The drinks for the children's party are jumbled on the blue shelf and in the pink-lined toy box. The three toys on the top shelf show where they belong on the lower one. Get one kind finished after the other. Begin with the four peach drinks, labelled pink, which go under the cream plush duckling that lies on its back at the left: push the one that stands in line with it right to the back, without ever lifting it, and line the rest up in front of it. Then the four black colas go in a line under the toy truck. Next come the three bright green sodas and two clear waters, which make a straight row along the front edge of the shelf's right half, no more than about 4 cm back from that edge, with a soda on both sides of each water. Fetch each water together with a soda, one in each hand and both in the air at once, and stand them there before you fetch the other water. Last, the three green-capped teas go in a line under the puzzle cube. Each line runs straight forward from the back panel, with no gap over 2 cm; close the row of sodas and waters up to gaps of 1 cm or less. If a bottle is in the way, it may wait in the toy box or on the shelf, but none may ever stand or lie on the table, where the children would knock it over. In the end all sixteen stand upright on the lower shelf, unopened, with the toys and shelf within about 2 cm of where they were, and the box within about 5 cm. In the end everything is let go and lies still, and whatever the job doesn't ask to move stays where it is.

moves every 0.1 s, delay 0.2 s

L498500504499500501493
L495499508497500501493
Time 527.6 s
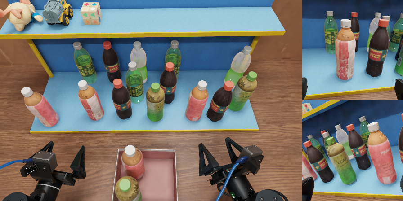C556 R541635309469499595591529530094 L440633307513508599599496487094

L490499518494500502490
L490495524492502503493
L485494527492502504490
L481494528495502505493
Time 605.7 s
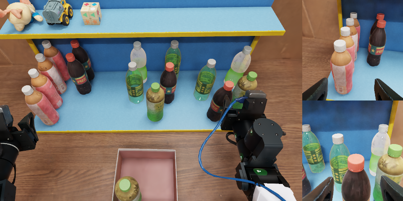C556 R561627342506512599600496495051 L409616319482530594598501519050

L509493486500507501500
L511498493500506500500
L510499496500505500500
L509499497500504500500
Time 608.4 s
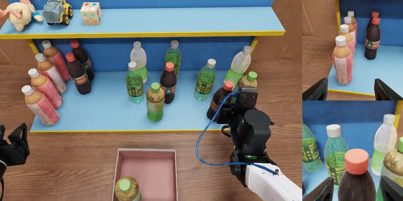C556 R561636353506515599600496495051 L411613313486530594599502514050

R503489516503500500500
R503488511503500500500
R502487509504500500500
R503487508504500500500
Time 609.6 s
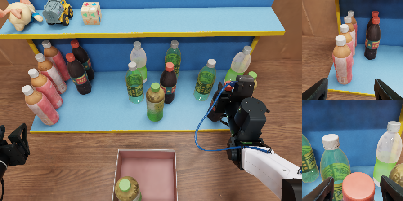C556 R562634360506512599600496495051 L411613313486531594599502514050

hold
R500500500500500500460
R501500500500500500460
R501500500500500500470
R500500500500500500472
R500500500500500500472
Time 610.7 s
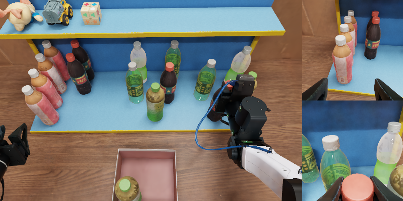C556 R562634361505515599600496495029 L411613313486531594599502514050

R485462492505498499490
R477454490507496499490
R460450484509493500490
R450446481511492500490
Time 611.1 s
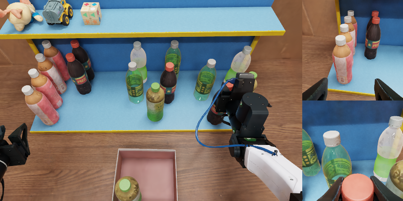C556 R559634358504522597600496497029 L411613313486531594599502514050

R441446475512491501490
R438450471512491501490
R438458469511492502490
R440466468509493503490
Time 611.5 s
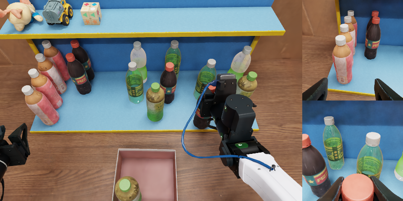C556 R538627351489521597599495512029 L411613313486531594599502514050

R442473468508494503490
R444476469507494503490
R444477476507495504490
R444476484506495504490
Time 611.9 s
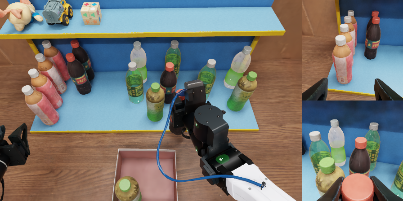C556 R513624340474519595596493528029 L411613313486531594599502514050

R442475500506495505490
R439468512507495506490
R438461523508494508490
R436460527508492508490
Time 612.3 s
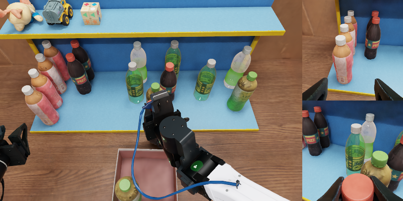C556 R492628337463522590592492539029 L411613313486531594599502514050

R435463530507490508490
R433465530507488508490
R430467529507486507490
R429467528507486507490
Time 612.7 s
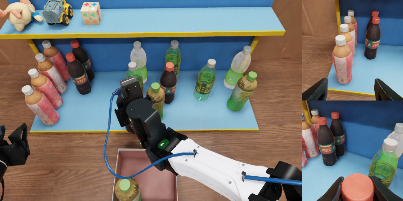C556 R471627348455521587588493547029 L411613313486531594599502514050

R428467527507485506490
R428467526507485506490
R431467526507485506490
R433467525507485506490
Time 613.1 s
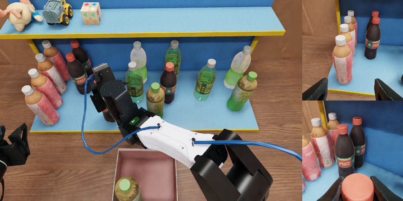C556 R449630361444521580581495558029 L411613313486531594599502514050

R441467523508486507490
R449467520508488507490
R462470515508491507490
R472471511508493507490
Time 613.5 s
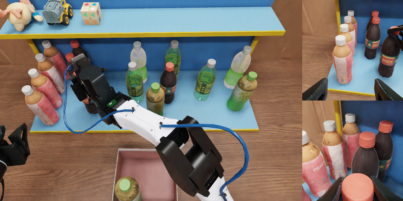C556 R429634371435522573574497567029 L411613313486531594599502514050

R482481505507495505490
R488489501506497504490
R492493498505498503490
R493497498504498502490
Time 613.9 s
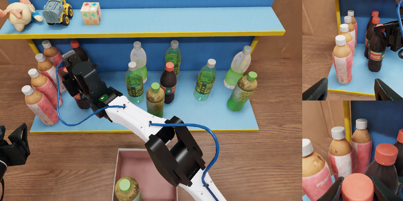C556 R422634374430517570570497571029 L411613313486531594599502514050

R495497498503499502490
R495496497502499501490
R496496497
R496496497
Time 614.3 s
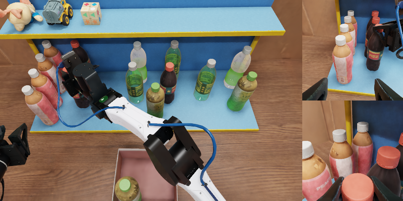C556 R422634375430514570570497571029 L411613313486531594599502514050

R496496497
R496496497
R497496498
R498497499
R498497499
R498496499
R498497499
R498497498
R499497498
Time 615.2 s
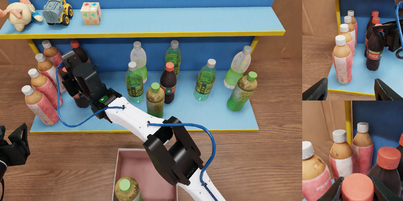C556 R422634375430514570570497571029 L411613313486531594599502514050

R499497499
R499497499
R500497499
R500497499
R500497499
R500497499
R500497499
R500497499
R500497500
R500498500
R500497500501500501523
R500497500501500501523
R500499500500500500518
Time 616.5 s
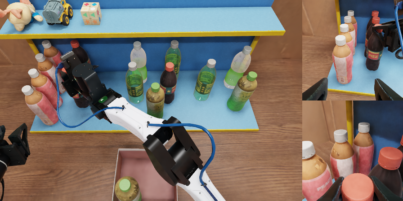C556 R421634375430513570570496571032 L411613313486531594599502514050

R502508500498500497500
R502508500498500498500
R502506500
R506507497
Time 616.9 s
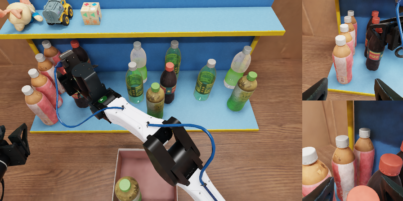C556 R421632375429511570570496572050 L411613313486531594599502514050

R509508494
R518504485
R526493479
R540482479499502499500
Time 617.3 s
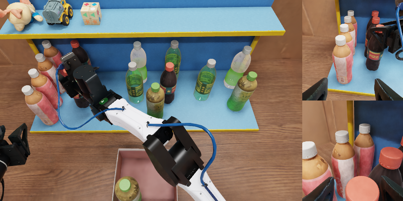C556 R423635373429513570570496572050 L411613313486531594599502514050

R549476482499503498500
R564477488497506497500
R578483495495509495500
R589489501492511493500
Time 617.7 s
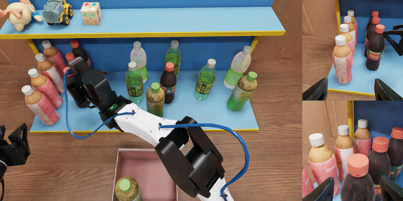C556 R435629364430516570570496571050 L411613313486531594599502514050

R591493502491511492500
R588494501491510493500
R585495500491510494500
R581500499491509494500
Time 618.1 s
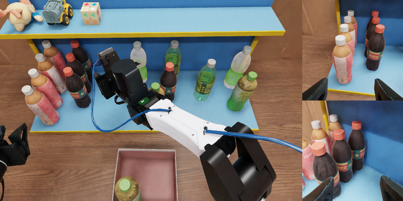C556 R465623365442528576579496561050 L411613313486531594599502514050

R577504497492508494500
R575510496492508494500
R574514496492507495500
R567517496492506496500
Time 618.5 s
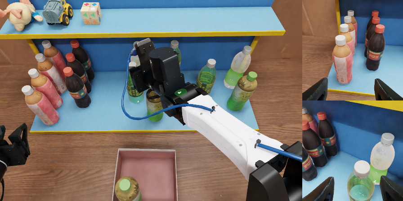C556 R492620366453538580586496552050 L411613313486531594599502514050

R560519496493505496500
R547520494494503497500
R538520494494502497500
R526518494495501498500
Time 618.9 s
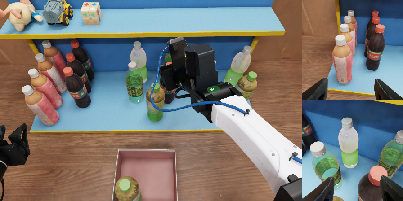C556 R513621366462544582590496544050 L411613313486531594599502514050

R519516495496501498500
R511515495496500499500
R508514495496500499500
R506514495497500499500
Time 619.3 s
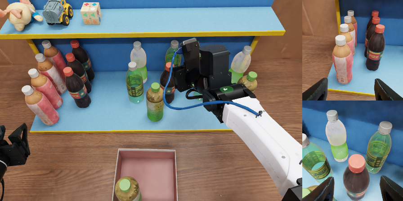C556 R519623366464546581590496542050 L411613313486531594599502514050

R506513496497500499500
R506513496497500499500
R506512496
R504510497
